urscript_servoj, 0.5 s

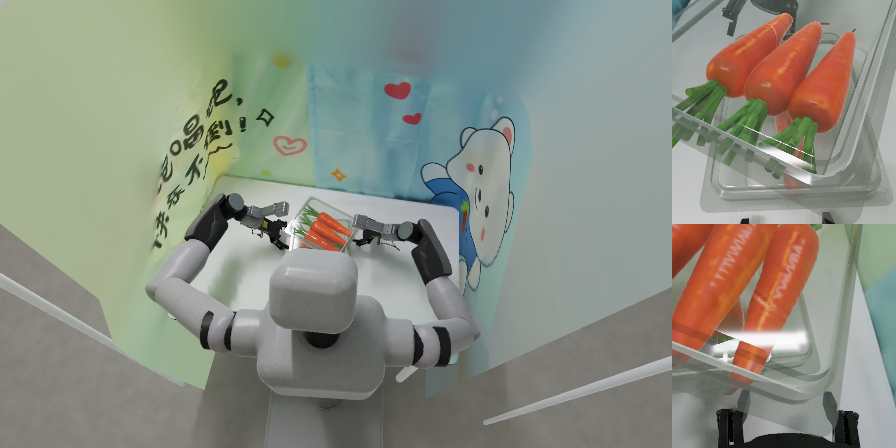R joints 21 33 -30 -86 -9 14 54, 488 -80 47, 35 63 -69, 93 -19 30, 70. L joints -42 48 56 -72 -16 5 -68, 446 179 34, 2 -63 -77, -100 -2 -1, 70. Camera -194 -33 1319, 48 3 -87, 7 -100 1
servoj([0.3742, 0.5696, -0.5318, -1.5081, -0.1573, 0.2477, 0.9435]) # right
rq_move(0) # right
servoj([-0.7370, 0.8354, 0.9858, -1.2572, -0.2747, 0.0842, -1.1867]) # left
rq_move(0) # left

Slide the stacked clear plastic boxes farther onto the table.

servoj([0.3887, 0.5517, -0.5445, -1.5358, -0.1662, 0.2946, 0.9473]) # right
servoj([-0.7905, 0.8497, 1.0675, -1.2993, -0.3291, 0.1261, -1.1492]) # left
